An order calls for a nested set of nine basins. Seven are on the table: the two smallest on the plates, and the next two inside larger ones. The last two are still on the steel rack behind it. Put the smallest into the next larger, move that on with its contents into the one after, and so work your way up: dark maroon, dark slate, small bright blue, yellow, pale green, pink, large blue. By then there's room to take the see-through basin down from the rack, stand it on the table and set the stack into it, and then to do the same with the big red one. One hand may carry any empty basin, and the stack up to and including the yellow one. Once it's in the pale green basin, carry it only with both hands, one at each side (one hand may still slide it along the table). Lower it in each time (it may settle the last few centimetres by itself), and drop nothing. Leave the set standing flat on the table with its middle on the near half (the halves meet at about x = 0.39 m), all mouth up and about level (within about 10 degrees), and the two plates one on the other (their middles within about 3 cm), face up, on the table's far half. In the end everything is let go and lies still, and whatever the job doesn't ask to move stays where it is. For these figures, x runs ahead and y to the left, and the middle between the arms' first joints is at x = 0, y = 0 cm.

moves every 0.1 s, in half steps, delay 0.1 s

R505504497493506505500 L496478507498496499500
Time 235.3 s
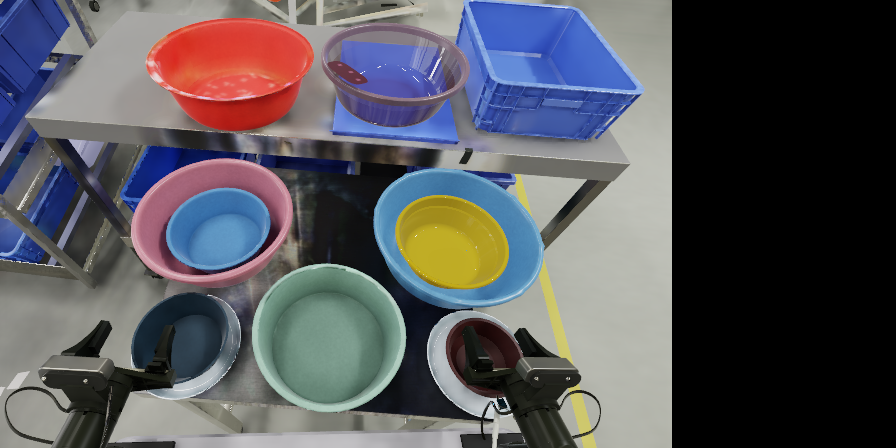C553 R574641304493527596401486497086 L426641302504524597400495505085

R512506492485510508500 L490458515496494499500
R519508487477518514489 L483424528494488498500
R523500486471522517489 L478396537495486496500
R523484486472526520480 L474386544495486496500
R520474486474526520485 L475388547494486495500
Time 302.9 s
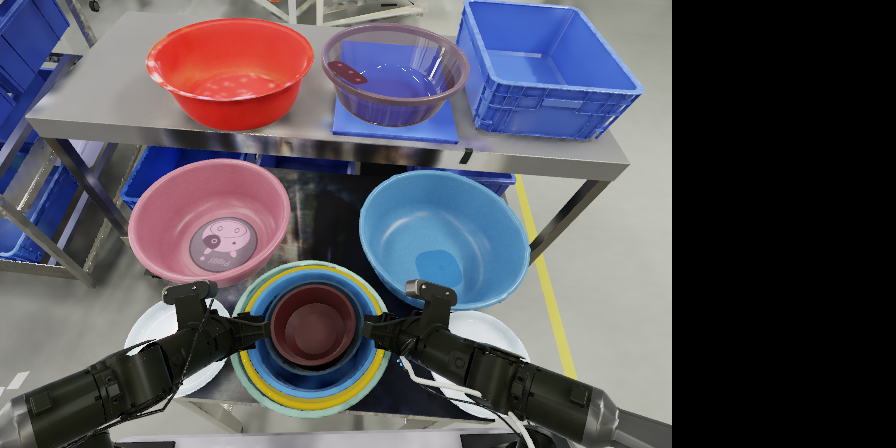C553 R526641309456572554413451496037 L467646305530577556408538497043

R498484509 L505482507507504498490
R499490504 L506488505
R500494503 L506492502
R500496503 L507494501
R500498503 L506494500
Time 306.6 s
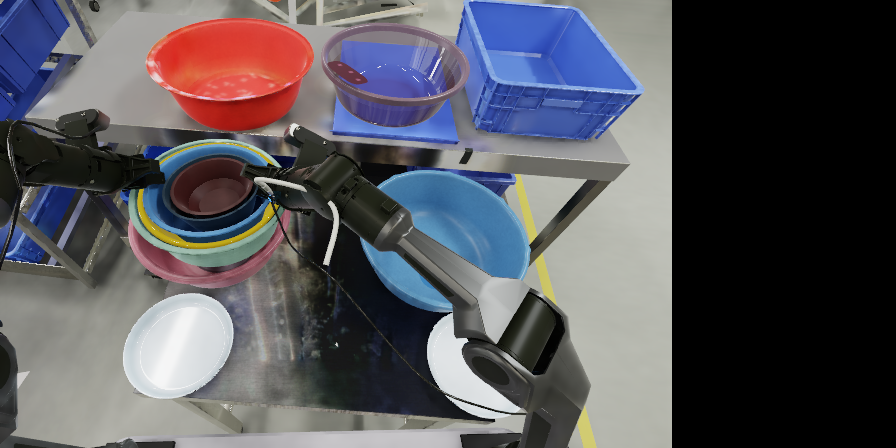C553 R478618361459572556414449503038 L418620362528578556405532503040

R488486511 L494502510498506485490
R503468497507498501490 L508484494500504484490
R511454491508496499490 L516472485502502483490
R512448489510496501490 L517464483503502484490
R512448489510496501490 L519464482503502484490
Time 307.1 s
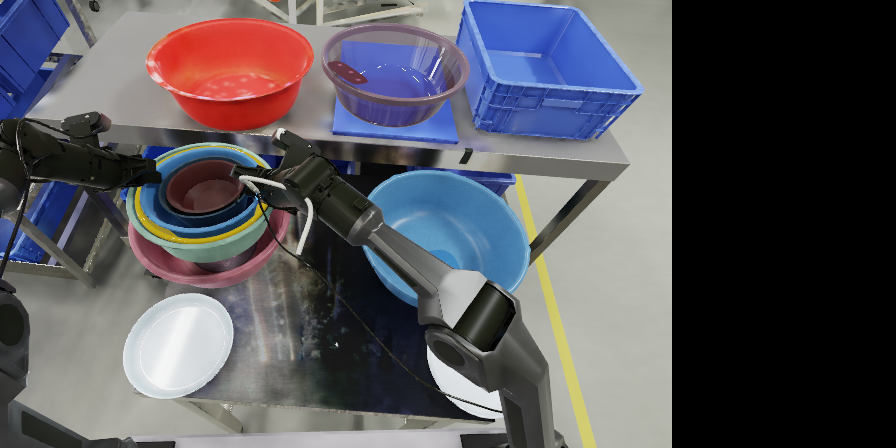C553 R475622364460573556414449505038 L415625365529579554405532504040

R513450488510496501490 L517466480503502484490
R511454488507496501490 L519468482502502486490
R508462491506496502490 L515476483501502487490
R503476497 L511488488496500489490
R500486500 L507498492497498492490
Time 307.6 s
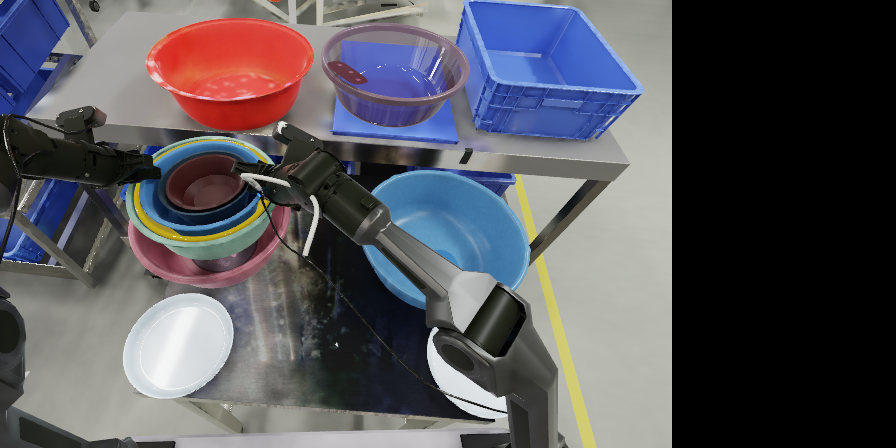C553 R476617363460572557413450501038 L417620364533576556407535507040

R499494502 L504504495495498493490
R499496502 L503506497497498495490
R497496503 L503506497497498495490
R497496503 L501506498
R497496503 L501506498
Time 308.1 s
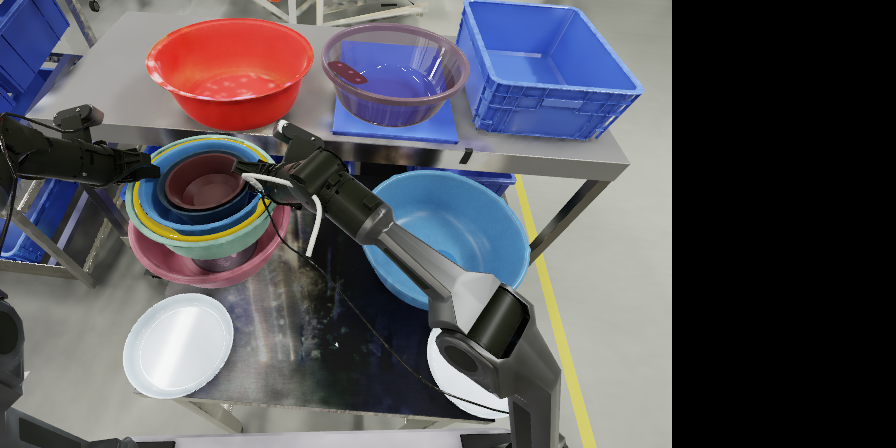C553 R477617362460572557413450501039 L417620364534576556407536507040

R497496503 L503506500
R497496503 L503506500
R497496503 L501506498
R497496503 L500506500
R499496502 L500504500
R499496502 L500504500
R499498502 L500504500
R499496502
R499496502
R499498502
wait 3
R489514509500502500490 L492524509497500500490
R480532517496502499490 L483544520496502499490
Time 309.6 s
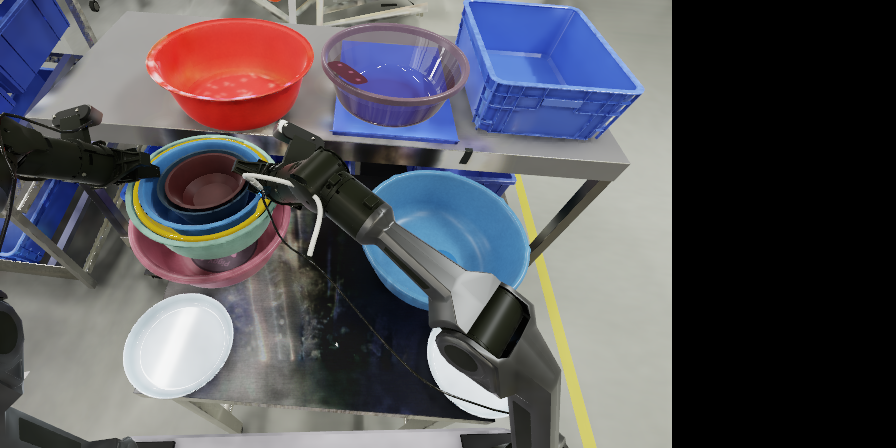C553 R476617363459571557413450501039 L417620364534576556407537506040

R476558521 L480570525
R478576518498504499490 L483588525
R485576511 L490584518
R488568505 L494574510500502500490
R492550501 L496556505
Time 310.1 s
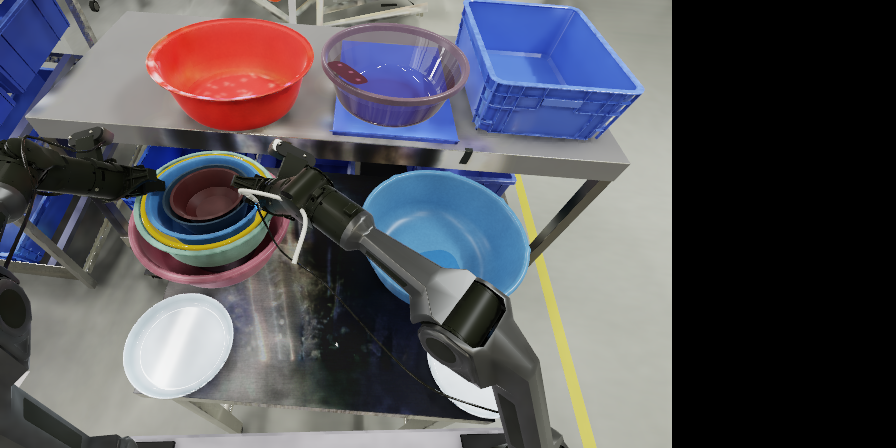C553 R473633366461573556413451503039 L414637368535576554408539505040

R493538499 L499544502
R495518496 L500526500
R497504495 L501512498
R497496495 L503504497
R498494493
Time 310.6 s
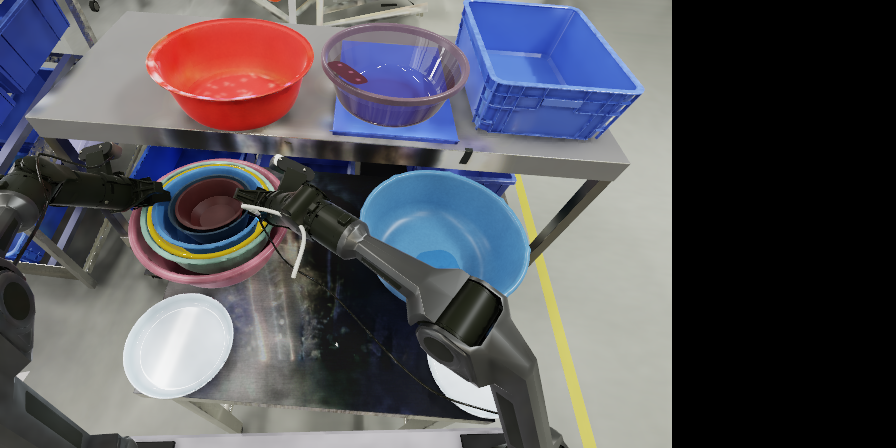C553 R473639367461572557413451503039 L413642368535576555408539505040

R498494493 L501500496
R498494493 L501500496
R497494495 L503500497
R498494496
R498494496
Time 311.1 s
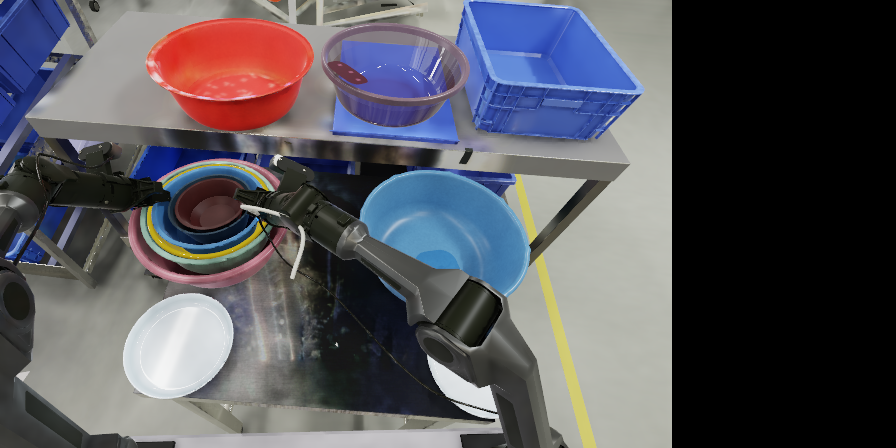C553 R473639367461572557413451503039 L413642368535576555408539505040

R498494496
R498494496
R500496497
R498496499
R498496499
R498496499
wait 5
R499498502500498500516 L498500499499502502524
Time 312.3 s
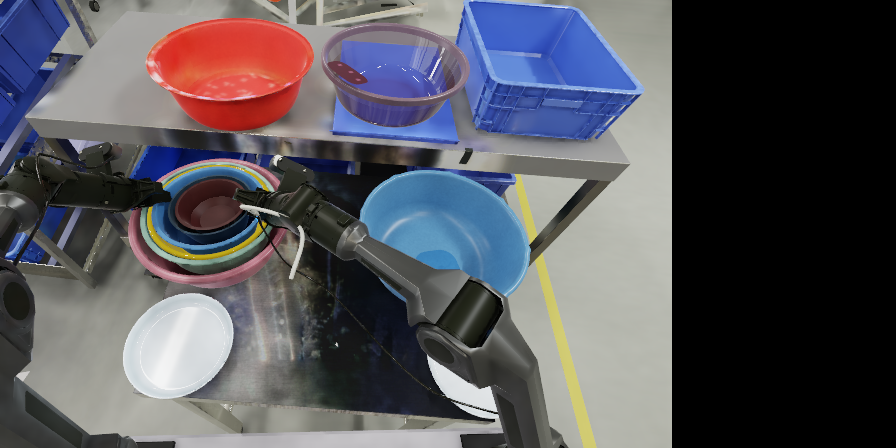C553 R473638366462573557413451504039 L413643368535576554408539505042

R499498502500498500516 L498500499499502502524
R497498500500498500514 L500500500500502500519
R489526488497494495500 L510504504
R487546481494494489500 L509506508
R487546481494494489500 L509504508
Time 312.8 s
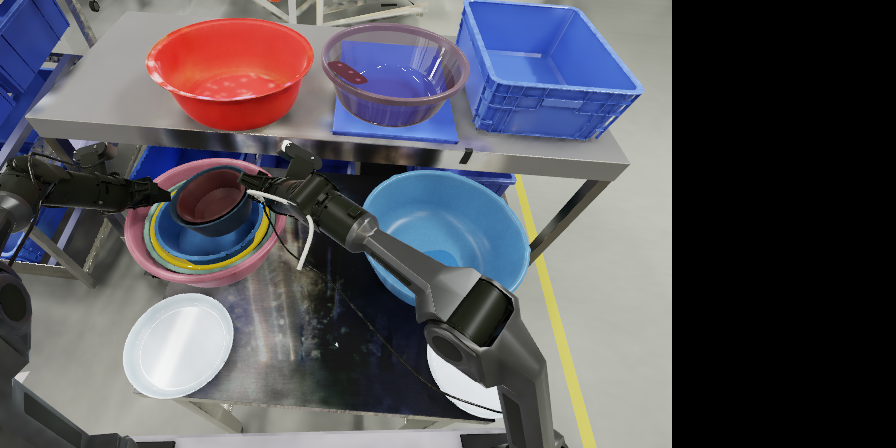C553 R475632370460569560416447505053 L412642367535577554408539505062

R489542482494494489500 L508504507
R497522482494494492500 L503490505
R507496483495496496500 L497474503499502502500
R523470489501498496485 L473468503500502494471
R541460496502502494485 L452466503501502490471
